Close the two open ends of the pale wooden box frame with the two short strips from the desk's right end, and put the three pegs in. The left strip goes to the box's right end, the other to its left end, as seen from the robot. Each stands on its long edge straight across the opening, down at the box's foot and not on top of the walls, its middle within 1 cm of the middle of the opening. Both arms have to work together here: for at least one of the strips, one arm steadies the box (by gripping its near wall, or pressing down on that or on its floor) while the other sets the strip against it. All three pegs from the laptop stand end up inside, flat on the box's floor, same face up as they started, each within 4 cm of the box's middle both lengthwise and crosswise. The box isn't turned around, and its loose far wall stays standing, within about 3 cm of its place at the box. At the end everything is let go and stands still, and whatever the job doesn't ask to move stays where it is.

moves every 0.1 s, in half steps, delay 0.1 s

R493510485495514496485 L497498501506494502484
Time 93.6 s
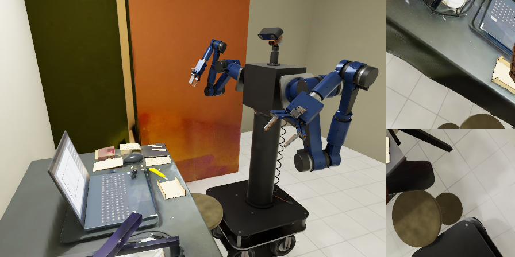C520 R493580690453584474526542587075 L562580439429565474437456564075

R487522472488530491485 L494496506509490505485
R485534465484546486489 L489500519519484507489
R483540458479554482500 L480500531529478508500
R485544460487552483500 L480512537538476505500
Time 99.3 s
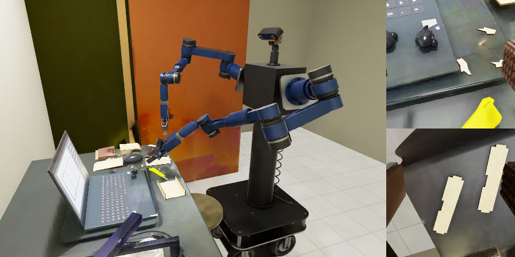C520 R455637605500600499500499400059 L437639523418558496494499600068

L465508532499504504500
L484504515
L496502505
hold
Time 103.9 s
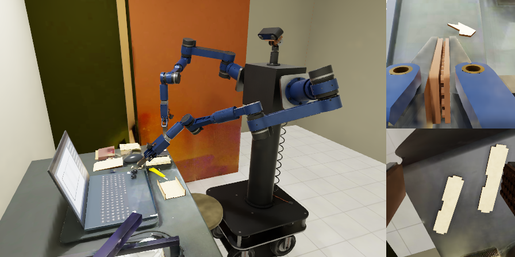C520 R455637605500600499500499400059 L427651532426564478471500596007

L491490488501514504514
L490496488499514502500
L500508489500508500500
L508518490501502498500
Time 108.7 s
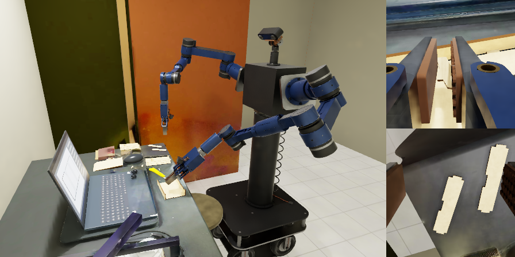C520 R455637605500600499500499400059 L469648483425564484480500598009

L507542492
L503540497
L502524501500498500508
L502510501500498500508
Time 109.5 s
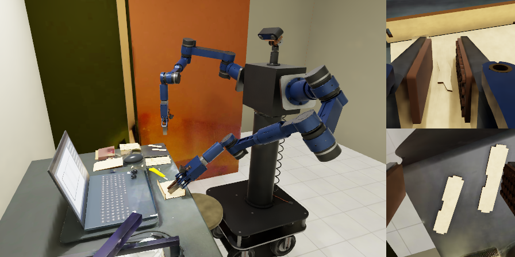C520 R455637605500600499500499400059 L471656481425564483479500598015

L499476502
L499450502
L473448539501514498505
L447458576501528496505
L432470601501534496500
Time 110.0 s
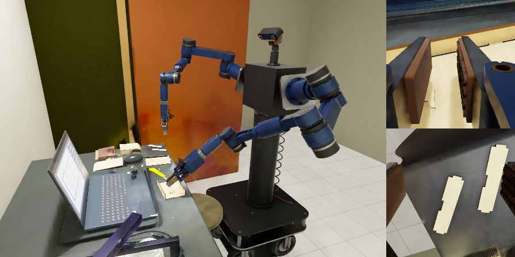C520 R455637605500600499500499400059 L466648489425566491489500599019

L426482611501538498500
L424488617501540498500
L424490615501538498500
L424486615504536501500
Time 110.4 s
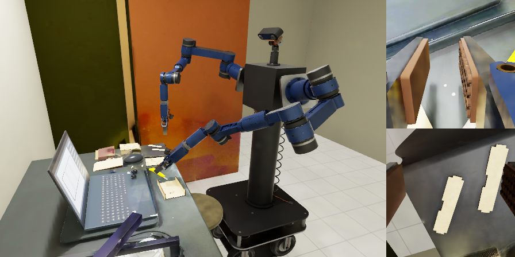C520 R455637605500600499500499400059 L450645512428568513518501598019

L424488617505536504500
L421502601502528507500
L421514588501520509500
L440522559502510507500
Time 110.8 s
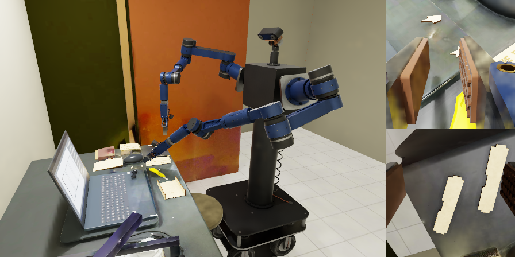C520 R455637605500600499500499400059 L435645531429565529538501592019

L459524532
L484524509
L506522502
L507514498
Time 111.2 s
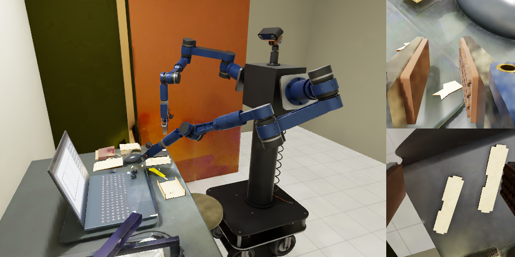C520 R455637605500600499500499400059 L428649537429563531540501592019

L503504499
hold
hold
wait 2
L503504497499500496487
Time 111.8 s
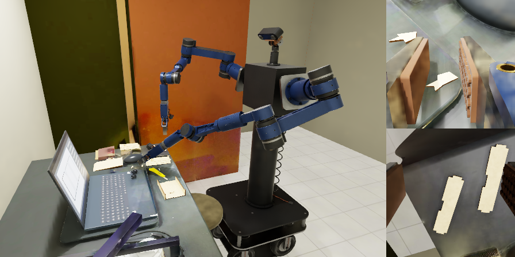C520 R455637605500600499500499400059 L429651537429563531541501591019

L506510494499500496487
L503508497501498498492
L501510498
L500508500500500500505
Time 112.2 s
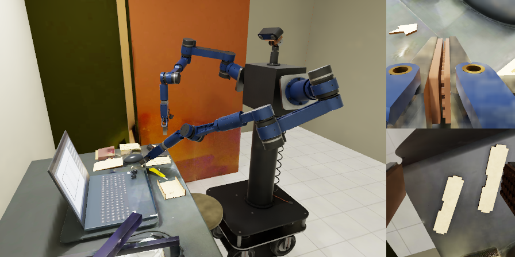C520 R455637605500600499500499400059 L430652536430564531540500592001

L499506502500500500505
L500506500500500500505
L502506501500502500505
L500504500500500500505
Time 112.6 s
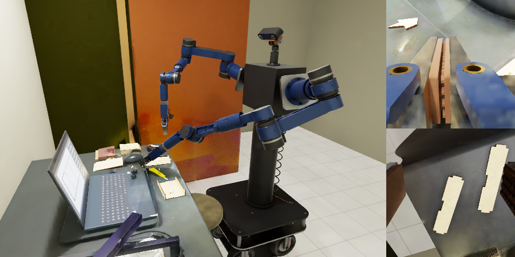C520 R455637605500600499500499400059 L430653536430564531541500591001

L500502500500500500505
L500500500500500500505
L500500500500500500505
L500500500500500500505
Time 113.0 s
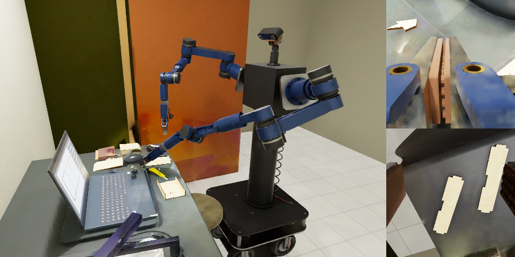C520 R455637605500600499500499400059 L430653536430564531540500591001

L501500496500482500505
L504500495500464500505
L506500500497462501505
L504500501498462499505
L505500504500462500505
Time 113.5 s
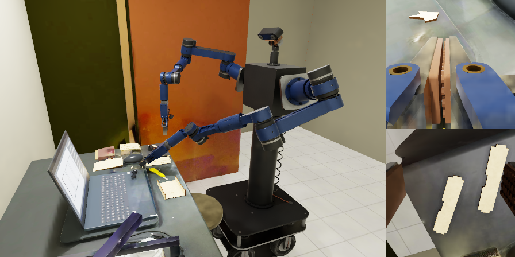C520 R455637605500600499500499400059 L430653534424564509512500599001

L504498506499460502505
L505500504500460500505
L504500506500462500505
L504500506500462500505
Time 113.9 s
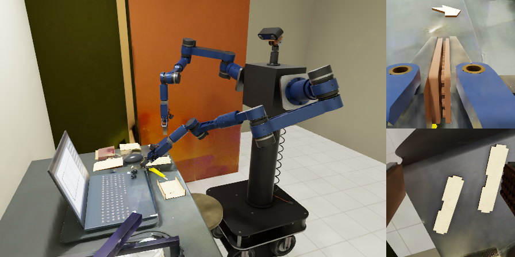C520 R455637605500600499500499400059 L431653533425564485481500598001

L506500506500460500505
L505488508500478500505
L505478515502496501505
L496478501500506500505
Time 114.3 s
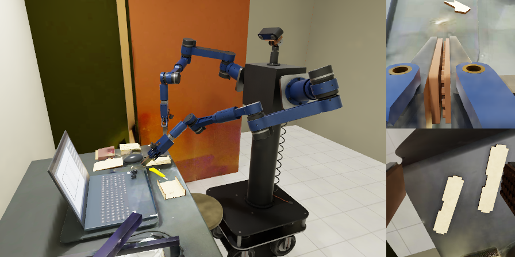C520 R455637605500600499500499400059 L432652534429564473464500593001

L494482498500512500505
L492490499501536498527
L489494500501560498527
L488496487499562502518
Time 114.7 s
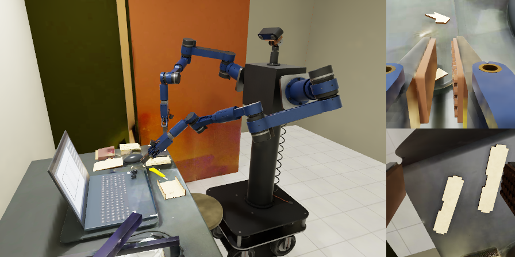C520 R455637605500600499500499400059 L431650537425565493491500600025

L490498492501562504500
L492498493501544504500
L494498487501526504500
L501508496499514502500
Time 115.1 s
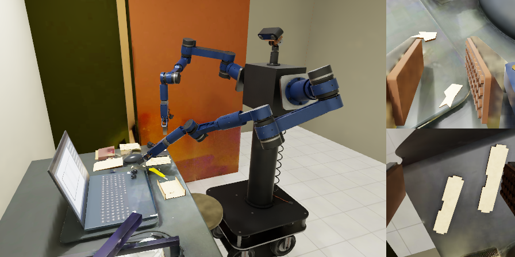C520 R455637605500600499500499400059 L429649537425563520527501596027

L508518490501502498500
L506512496
hold
hold
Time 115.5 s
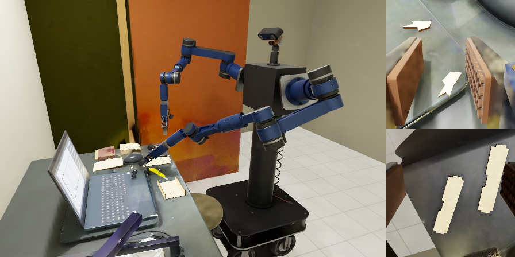C520 R455637605500600499500499400059 L430651535426563521528501596027

hold
L506504502
L509508503
L508510501501500498500
L504510499
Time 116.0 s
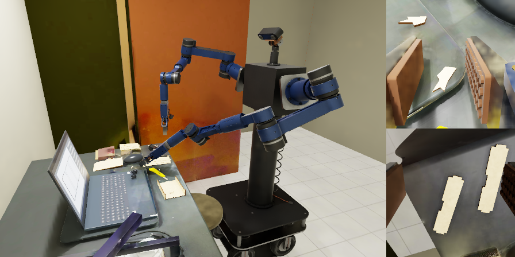C520 R455637605500600499500499400059 L431653536426564522528500596027

L503508499
L504506499
L503506499499498497500
L501506498
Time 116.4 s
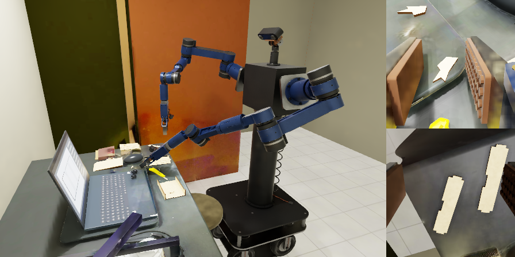C520 R455637605500600499500499400059 L432654535426564521527500596027

hold
hold
hold
hold
L500498500500500500481
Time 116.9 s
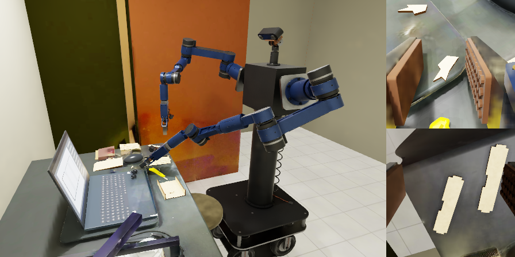C520 R455637605500600499500499400059 L432654535426564521527500596027

L500498500500500500481
L500500500502500501488
hold
hold
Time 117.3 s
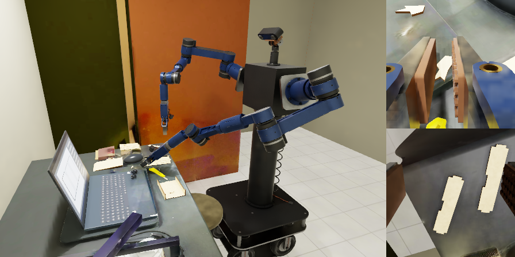C520 R455637605500600499500499400059 L432654536426564521527500596010

hold
L500494500
L500490500
L500484500
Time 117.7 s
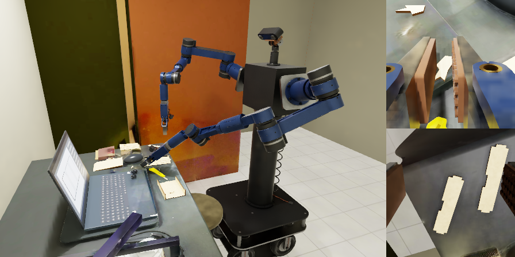C520 R455637605500600499500499400059 L432654535426564521527499596010

L500480500
L498486499
L498496499
hold
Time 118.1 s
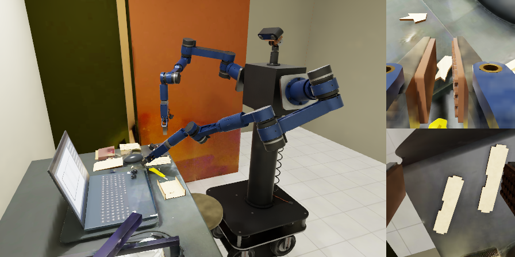C520 R455637605500600499500499400059 L432651535426564521527499596010

hold
L515486493
L529472485498498499500
L548476449498488499500
L565488421499480497500
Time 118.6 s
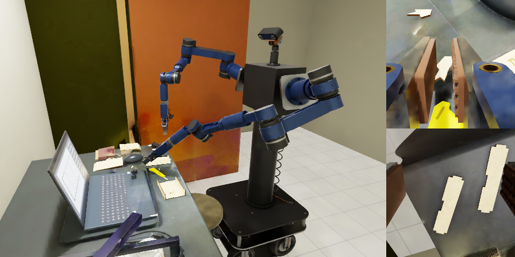C520 R455637605500600499500499400059 L437648533426565519525499597010

L574498401499474497500
L577498398500472500500
L578500396499472502500
L578500396497470501500
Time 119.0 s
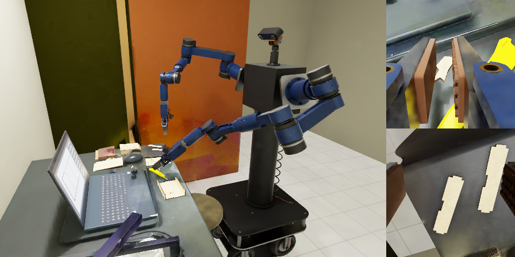C520 R455637605500600499500499400059 L452647513424565504505499600010

L568504412497474501500
L556506427499480502500
L534522453500488500500
L518538475500494500500
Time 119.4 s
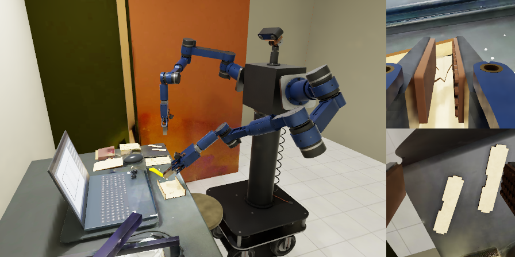C520 R455637605500600499500499400059 L465648496424564491488500599010

L508540490
L504540499
L502524501500500500508
L502510501500500500508
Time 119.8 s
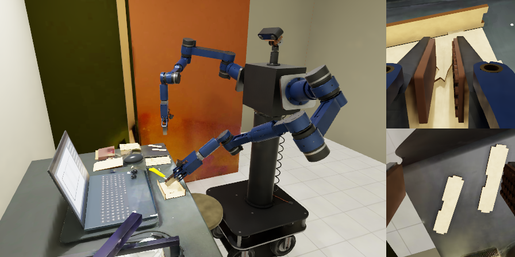C520 R455637605500600499500499400059 L467656493424564489486500599012

L500502500500500500506
hold
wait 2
L500478500
L500458500
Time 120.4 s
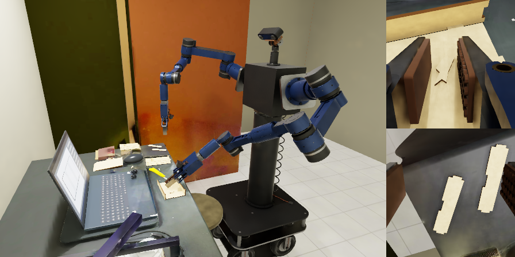C520 R455637605500600499500499400059 L467655494424565489486500599017

L473450522499502502500
L448452545501504504500
L426466569502508505500
L416484580500510506500
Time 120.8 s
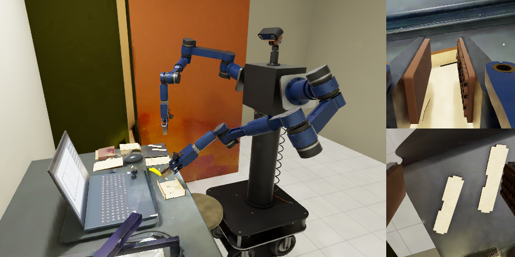C520 R455637605500600499500499400059 L460647499423563491488500599017

L411490587500510506500
L412490589500508506500
L411488587500508506500
L413490588500508506500
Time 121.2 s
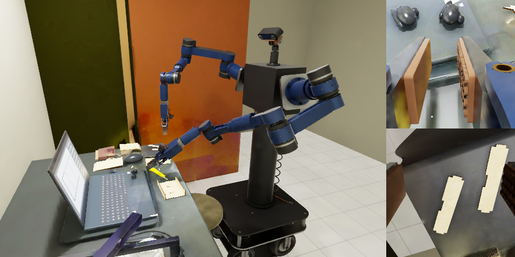C520 R455637605500600499500499400059 L439644518420559496495500600017

L413496581500508506500
L414500579500508506500
L428512551500504506500
L443524528
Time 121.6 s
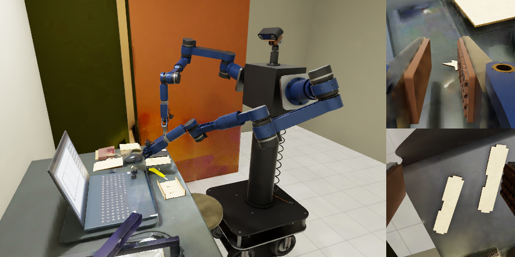C520 R455637605500600499500499400059 L423644532417556500500500600017

L465524513499500502500
L481514510
L497518503
L506520496
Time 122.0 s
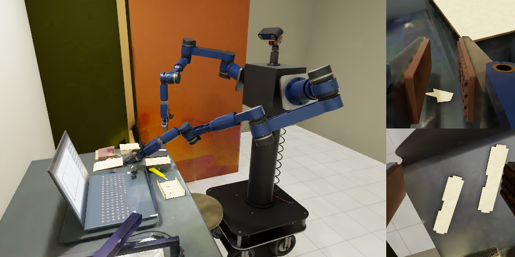C520 R455637605500600499500499400059 L415648534416554500500500600017

L506514496
L503504499
hold
hold
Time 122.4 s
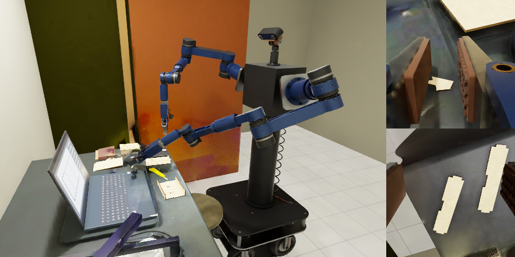C520 R455637605500600499500499400059 L416650534416554500500500600017

hold
L506504496501500498489
L512510491501500496489
L507510492501498498494
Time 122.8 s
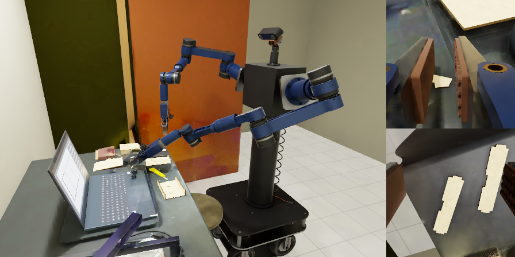C520 R455637605500600499500499400059 L418651533417555501500499600001

L501510496
L500508500498500499505
L502508501501500498505
L500506500500500500505
